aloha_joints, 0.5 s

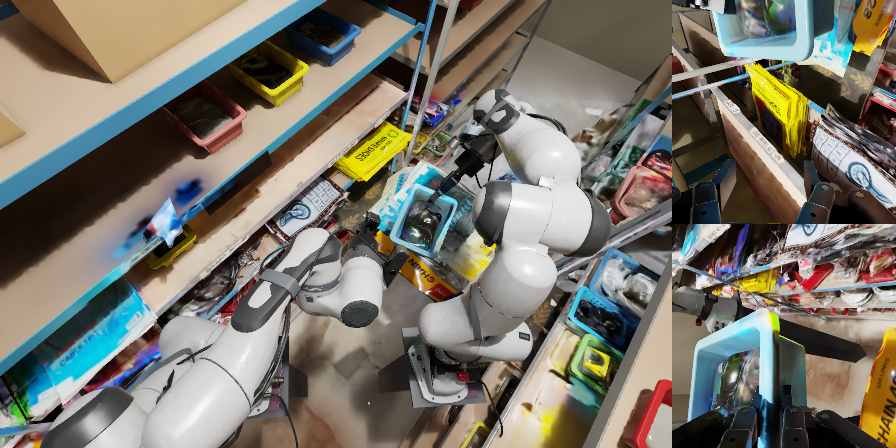R joints -14 13 -8 -111 31 79 -82, 432 -320 300, -40 68 -61, 60 -30 -74, 17. L joints -20 -43 -43 -157 38 156 25, 300 -77 388, 82 -15 -56, -45 44 -78, 60. Camera -118 21 1198, 46 -2 -89, -6 -100 -1
[-0.355, -0.758, -0.744, -2.744, 0.671, 2.718, 0.441, 0.68, -0.240, 0.230, -0.138, -1.931, 0.538, 1.375, -1.432, 0.20]

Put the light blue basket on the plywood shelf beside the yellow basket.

[-0.353, -0.752, -0.737, -2.761, 0.683, 2.767, 0.457, 0.68, -0.191, 0.191, -0.107, -1.937, 0.683, 1.479, -1.199, 0.00]
